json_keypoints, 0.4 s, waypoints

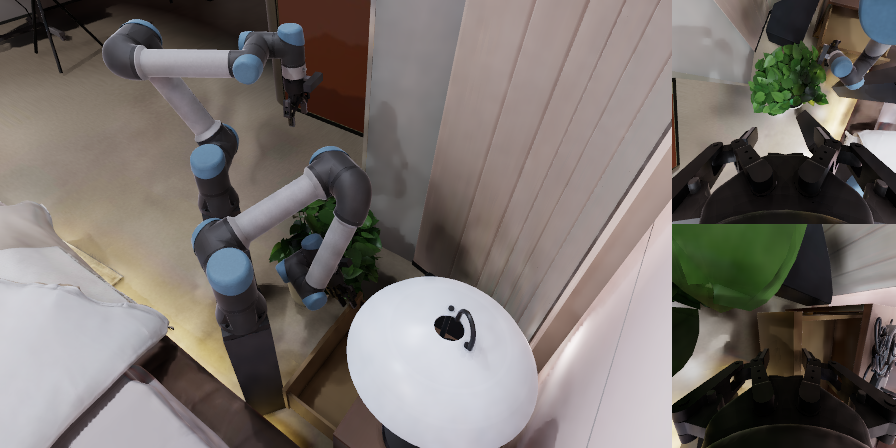R 373 -166 308, 32 -46 -83, 48 -68 56, 50. L 328 252 862, 1 -2 -100, -66 -75 1, 85. Camera 45 -1008 1660, 22 66 -72, 95 -32 0
{"right": {"points": [334.3, -111.1, 407.3, 356.2, -142.2, 288.3, 389.4, -189.6, 327.2]}, "left": {"points": [326.8, 253.4, 982.0, 293.0, 212.4, 862.3, 362.7, 290.8, 861.7]}}

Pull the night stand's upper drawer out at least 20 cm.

{"right": {"points": [332.8, -109.1, 414.1, 354.8, -140.3, 295.1, 387.9, -187.6, 334.0]}, "left": {"points": [326.8, 253.4, 981.9, 293.0, 212.4, 862.2, 362.7, 290.8, 861.6]}}
